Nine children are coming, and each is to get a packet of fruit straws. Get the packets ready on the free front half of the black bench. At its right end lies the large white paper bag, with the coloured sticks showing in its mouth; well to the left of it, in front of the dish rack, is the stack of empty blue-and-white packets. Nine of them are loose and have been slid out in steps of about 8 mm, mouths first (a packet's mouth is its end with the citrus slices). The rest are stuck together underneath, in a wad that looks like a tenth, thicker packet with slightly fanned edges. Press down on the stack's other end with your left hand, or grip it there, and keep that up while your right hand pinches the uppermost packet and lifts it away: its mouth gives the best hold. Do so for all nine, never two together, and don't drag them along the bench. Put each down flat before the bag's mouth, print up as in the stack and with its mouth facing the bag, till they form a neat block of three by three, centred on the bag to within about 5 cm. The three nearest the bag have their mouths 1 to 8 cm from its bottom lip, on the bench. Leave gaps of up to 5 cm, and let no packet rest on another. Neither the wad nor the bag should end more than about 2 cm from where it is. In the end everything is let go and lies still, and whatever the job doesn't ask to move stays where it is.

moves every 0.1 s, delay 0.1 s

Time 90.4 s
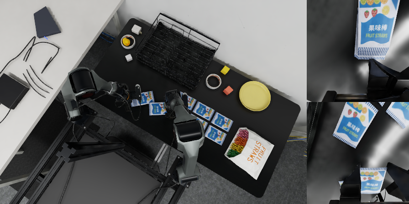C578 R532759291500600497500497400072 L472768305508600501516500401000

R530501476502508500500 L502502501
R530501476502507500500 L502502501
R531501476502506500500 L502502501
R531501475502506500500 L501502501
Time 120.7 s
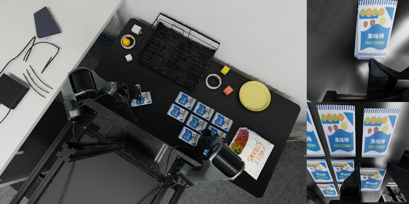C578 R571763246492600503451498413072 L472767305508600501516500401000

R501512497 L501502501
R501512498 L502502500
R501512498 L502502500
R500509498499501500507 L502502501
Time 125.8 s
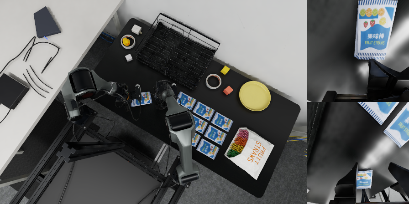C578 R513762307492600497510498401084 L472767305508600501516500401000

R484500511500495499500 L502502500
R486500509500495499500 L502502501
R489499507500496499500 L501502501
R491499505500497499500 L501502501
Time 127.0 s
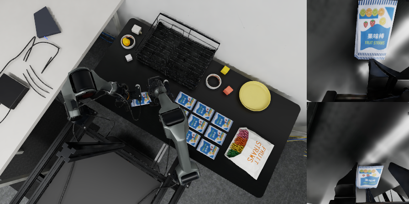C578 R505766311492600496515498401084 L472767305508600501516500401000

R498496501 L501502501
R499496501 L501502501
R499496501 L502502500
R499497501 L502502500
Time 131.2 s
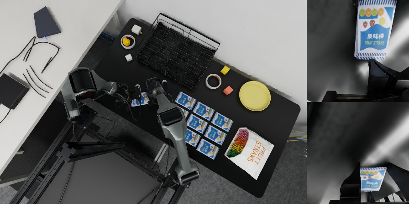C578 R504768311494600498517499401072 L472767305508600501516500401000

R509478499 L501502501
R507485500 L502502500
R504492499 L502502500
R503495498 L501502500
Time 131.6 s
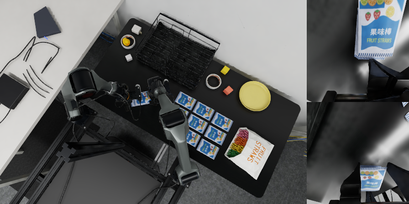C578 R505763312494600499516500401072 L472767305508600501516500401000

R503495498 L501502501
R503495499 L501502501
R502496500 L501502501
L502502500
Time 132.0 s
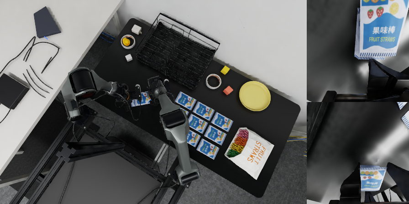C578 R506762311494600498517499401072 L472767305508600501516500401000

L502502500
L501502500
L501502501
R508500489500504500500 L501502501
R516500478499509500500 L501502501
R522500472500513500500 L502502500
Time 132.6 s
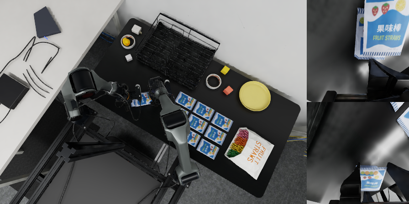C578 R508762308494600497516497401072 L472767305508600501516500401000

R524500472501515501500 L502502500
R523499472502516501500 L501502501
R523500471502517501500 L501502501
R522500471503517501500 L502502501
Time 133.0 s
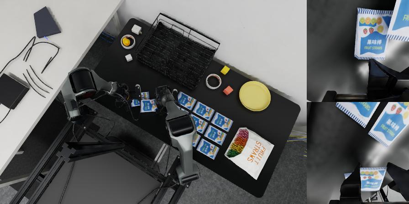C578 R517761297495600496502496400072 L472767305508600501516500401000

R522500471502517502500 L502502500
R523500471502517502500 L501502500
R523500471502517501500 L501502501
R523500471502517501500 L501502501
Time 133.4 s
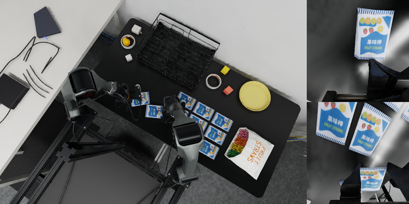C578 R527760284494600498484497401072 L472767305508600501516500401000

R523500471502517501500 L501502501
R524500471502517501500 L502502500
R524500471502517501500 L502502500
R524502471502517501500 L502502500
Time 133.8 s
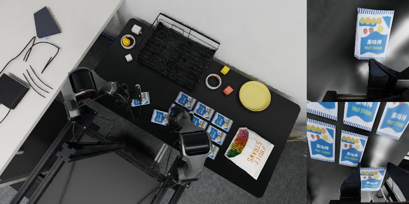C578 R535760273494600499468497405072 L472767305508600501516500401000

R522503473502516500500 L501502501
R515503482502512500500 L501502501
R511507488502510500500 L501502501
R509511491502508500500 L502502501
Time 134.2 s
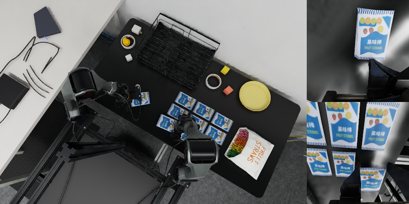C578 R541760264494600500455497411072 L472767305508600501516500401000

R509513492501507500500 L502502500
R507513493501506500500 L502502500
R506512494500505500500 L502502500
R503512496500503500500 L501502501
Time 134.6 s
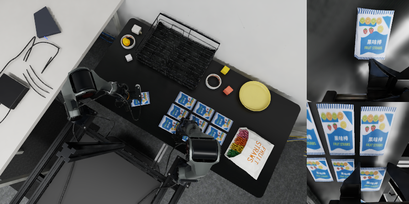C578 R544763262494600502450499414072 L472767305508600501516500401000

R502512497 L501502501
R501512498 L501502501
R501512499 L502502501
R501512499 L501502500
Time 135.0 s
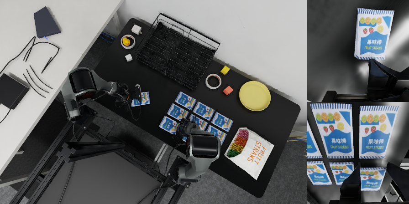C578 R544765262493600502450499414072 L472767305508600501516500401000

R502510498499502500507 L502502500
R502507498 L501502500
R501505498 L501502501
R501504499 L501502501
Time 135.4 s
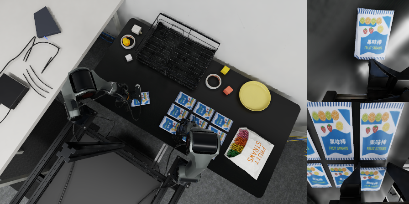C578 R544767262493600502449498414072 L472767305508600501516500401000

R501504499 L501502501
R501504499500501499514 L502502500
R501503499500501499513 L502502500
R500502499500501500507 L501502500
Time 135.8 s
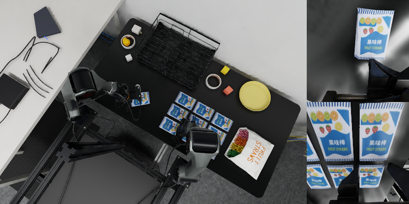C578 R544768262494600502449499414084 L472767305508600501516500401000

L501502501
L501502501
L501502501
L502502500
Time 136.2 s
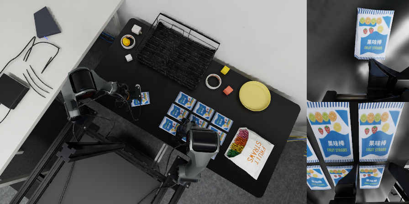C578 R544768261493600502448498415084 L472767305508600501516500401000

L502502500
L501502501
L501502501
L501502501
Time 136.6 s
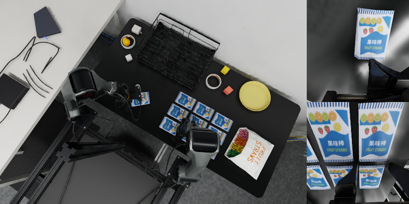C578 R544768261493600502448498414084 L472767305508600501516500401000

L502502500
L502502500
L501502500
R500492501 L501495501
R500484500 L501488501
R501468501 L499475500
R500457500 L497464500
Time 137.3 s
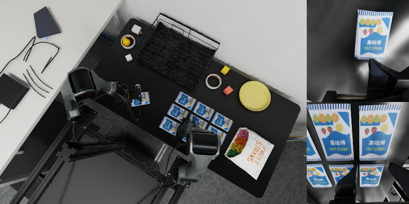C578 R544764261493600503448499414084 L472765305509600502516500401000

R500453498 L493459499
R501453500 L491460499
R502462502 L491468499
R502471502 L492475499
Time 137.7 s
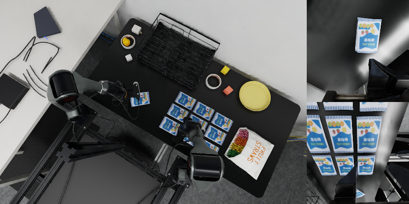C578 R544752261493600502448498414084 L470754305509600502517500401000

R502482502 L495485500
R502489503 L497491501
R502493503 L499494502
R502494504 L500495502
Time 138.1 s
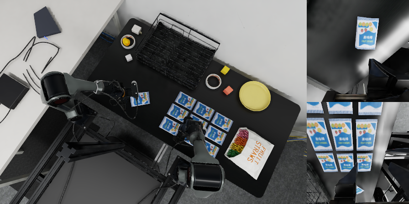C578 R544747260492600501449497414084 L469751304508600501517500401000

R502494504 L500495502
R502494504 L500496501
R502495503 L500497501
R501497502
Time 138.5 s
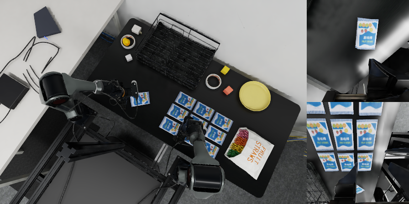C578 R544746261493600501448498414084 L469750304508600501517500401000

hold
hold
hold
hold
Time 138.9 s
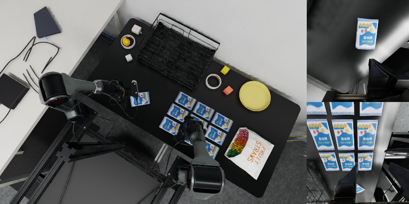C578 R544746261493600502448498414084 L469749305508600501516500401000

hold
hold
hold
hold
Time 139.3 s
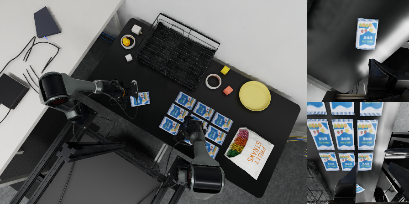C578 R544746261493600502448498414084 L469749305508600501516500401000

hold
hold
hold
hold
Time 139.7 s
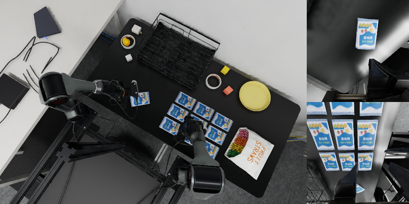C578 R544746261493600502448498414084 L469749305508600501516500401000

hold
hold
hold
hold
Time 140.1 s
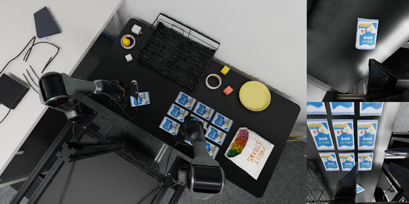C578 R544746261493600502448498414084 L469749305508600501516500401000

done
